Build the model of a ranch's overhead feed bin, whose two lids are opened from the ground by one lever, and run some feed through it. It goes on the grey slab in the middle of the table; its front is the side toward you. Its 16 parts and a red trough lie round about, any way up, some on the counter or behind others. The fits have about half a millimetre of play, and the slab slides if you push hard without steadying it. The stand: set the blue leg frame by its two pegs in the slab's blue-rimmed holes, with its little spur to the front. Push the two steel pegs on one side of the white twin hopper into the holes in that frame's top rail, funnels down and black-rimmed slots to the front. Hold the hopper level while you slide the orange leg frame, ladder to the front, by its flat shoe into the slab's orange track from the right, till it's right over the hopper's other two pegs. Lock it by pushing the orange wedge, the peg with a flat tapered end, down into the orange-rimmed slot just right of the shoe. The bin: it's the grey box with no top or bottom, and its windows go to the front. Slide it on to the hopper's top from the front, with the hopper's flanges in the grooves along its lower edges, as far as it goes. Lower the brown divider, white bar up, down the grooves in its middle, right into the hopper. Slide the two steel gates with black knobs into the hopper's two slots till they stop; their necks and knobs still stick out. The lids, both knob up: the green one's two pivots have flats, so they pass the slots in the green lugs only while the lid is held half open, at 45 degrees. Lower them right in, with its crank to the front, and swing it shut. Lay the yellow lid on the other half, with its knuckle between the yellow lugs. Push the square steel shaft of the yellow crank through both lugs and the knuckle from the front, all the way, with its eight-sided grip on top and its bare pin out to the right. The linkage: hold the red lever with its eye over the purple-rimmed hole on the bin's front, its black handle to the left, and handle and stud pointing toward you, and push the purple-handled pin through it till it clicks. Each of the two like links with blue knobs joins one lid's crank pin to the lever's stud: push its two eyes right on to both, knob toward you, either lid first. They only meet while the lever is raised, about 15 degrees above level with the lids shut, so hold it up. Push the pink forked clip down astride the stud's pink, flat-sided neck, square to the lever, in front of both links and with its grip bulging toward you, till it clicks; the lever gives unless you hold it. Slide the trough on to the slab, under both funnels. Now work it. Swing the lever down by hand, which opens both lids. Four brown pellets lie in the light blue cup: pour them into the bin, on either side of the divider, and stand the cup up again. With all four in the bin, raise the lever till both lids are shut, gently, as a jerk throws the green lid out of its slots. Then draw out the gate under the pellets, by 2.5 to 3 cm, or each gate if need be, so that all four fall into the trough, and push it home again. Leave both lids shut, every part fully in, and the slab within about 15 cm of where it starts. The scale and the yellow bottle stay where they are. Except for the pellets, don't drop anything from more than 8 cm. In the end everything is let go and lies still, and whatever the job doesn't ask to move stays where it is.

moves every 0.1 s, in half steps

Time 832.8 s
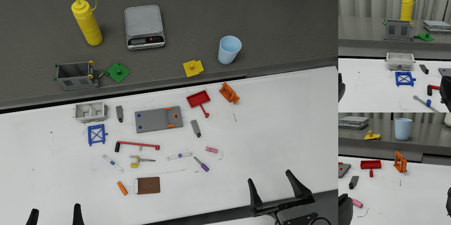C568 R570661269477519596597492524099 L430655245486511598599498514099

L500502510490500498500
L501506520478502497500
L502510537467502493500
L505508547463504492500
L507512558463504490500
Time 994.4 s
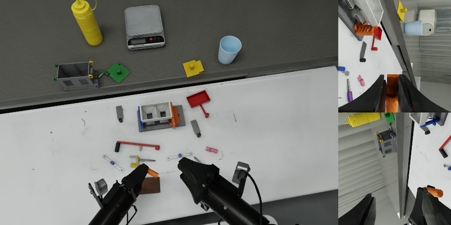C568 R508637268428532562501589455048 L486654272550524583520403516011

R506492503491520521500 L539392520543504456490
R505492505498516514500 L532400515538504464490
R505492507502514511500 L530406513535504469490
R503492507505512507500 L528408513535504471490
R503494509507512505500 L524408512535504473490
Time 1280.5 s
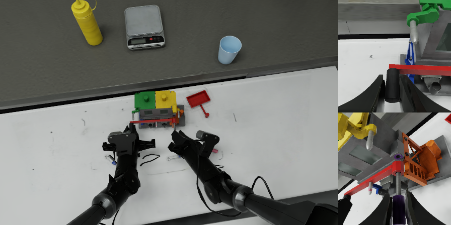C568 R505677303451542576570571507012 L469678308493550586600499509014

hold
R501500504502502500490 L500500498
R503500507 L501502496502500500490
R503500509
R501500508504500503490 L498500498504500501490
R499498508 L496500497
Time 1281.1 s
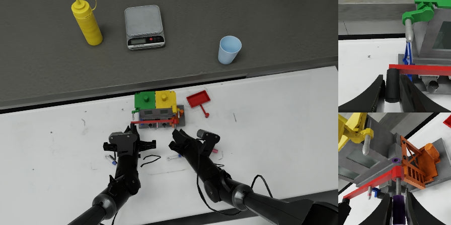C568 R506677304451541577570571507012 L469678307494549587600500507014

R496498510 L494500497
R496498510 L494500501
R498498512 L495500503
R498498512 L495500507
R498498510 L494500511
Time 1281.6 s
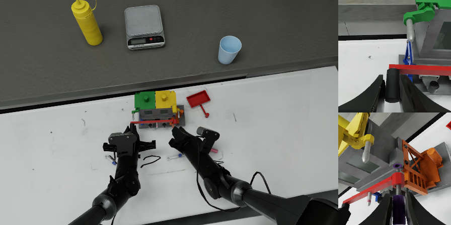C568 R506677307451540577570571508012 L469677307494548587600500507014

R499500506 L496500512
L496500510
L494500509
L495500507
L497500508
L497500508
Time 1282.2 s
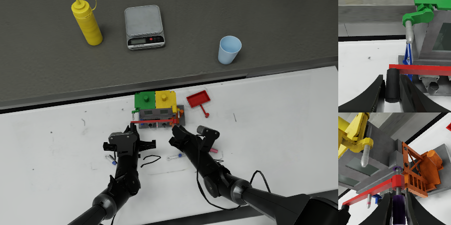C568 R506677307451540578569572508012 L469677308494548587600500507014

L497500508
L497500504
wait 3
R498500498 L498500498
R497500495 L497502495500496500490
R496500497 L499502496
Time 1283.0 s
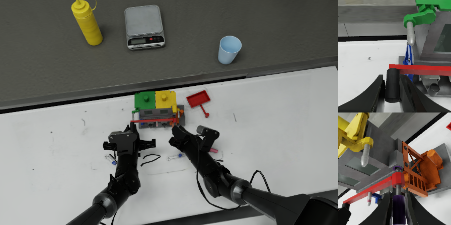C568 R505677307451540577570572508012 L469678308493548587600499508014

R496500497 L499500496
L501500496
hold
hold
hold
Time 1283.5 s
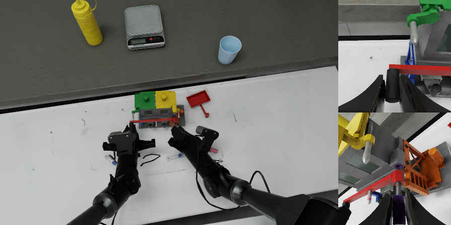C568 R505677307450540577570571508012 L469678308492548587600499509014

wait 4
R502500502 L498500500
L498500502
R501500504 L497500504
R501500506 L499500504
R501500506 L501500506
R503500509 L501500506
R503498509 L501500508
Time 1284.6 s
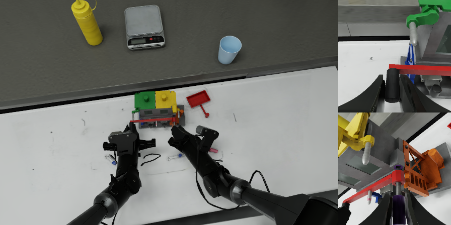C568 R505677307451540577570571508012 L469678308492548587600500510014

R501498508 L499500508
R501500508 L499500508
R501500508 L499500508
R501500508 L499502506
R500500510 L499500504
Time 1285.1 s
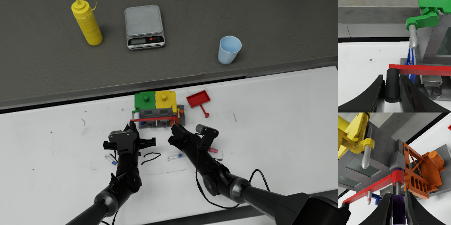C568 R505677308451540577570571508012 L469678309492548587600500510013

R500500510 L499500504
R500500510
R501498508
R503498509
R503498507
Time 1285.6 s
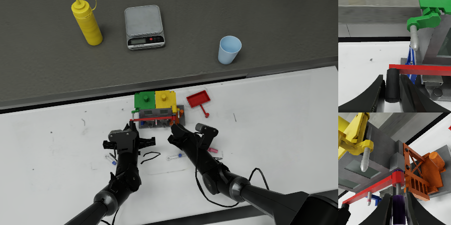C568 R505677309450540577570571508012 L468678309492548587600500510013

R503498507
R501498504
hold
hold
hold
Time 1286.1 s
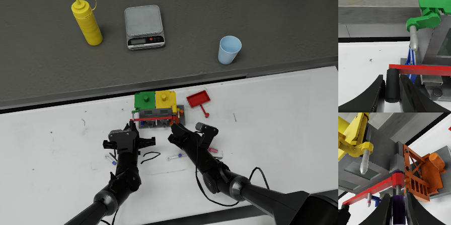C568 R505677309450540577570571508012 L469678310492548587600500509013

R501498504
R501498506
R501498508
R501498508
R501498508 L500500502
R501498508
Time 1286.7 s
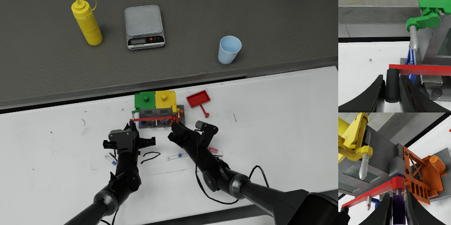C568 R505677311450540577570571508012 L469678310492548587600500509014

R501498508
R501498508
R501498508
R501498508
R501498508
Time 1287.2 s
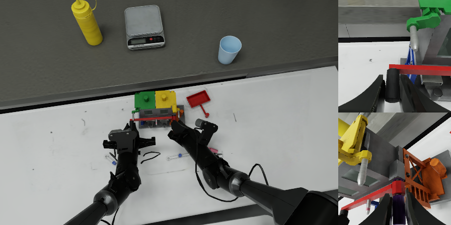C568 R505677312450540577570571507012 L469678310492548587600500509013

R501498506
R501498506
R501498506
R501494508
R503492509
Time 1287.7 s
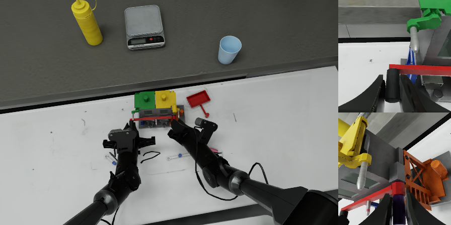C568 R504677313450541577570571508012 L468678310492548587600500509013

R503492509
R503492507
R503494507
R505494507
R505494507
R505494507
R503494505
R503494505
R503494505
R503494505
R503496505
R503496505
R503496505
R504496503
R500498500
R498498500
